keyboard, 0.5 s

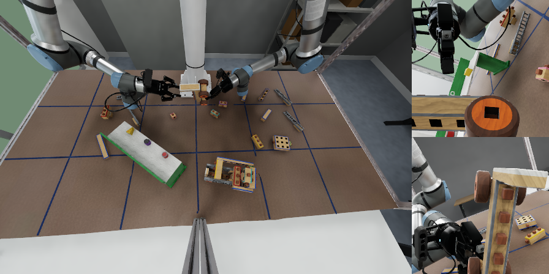R -123 541 528, 97 23 2, -5 32 -95, 46. L 32 607 547, -83 24 -51, 0 91 42, 31. Camera 809, 4 91 42, 100 -5 0

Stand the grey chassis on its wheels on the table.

R> d11 f6 s4 i2 q2 l1 L> x31
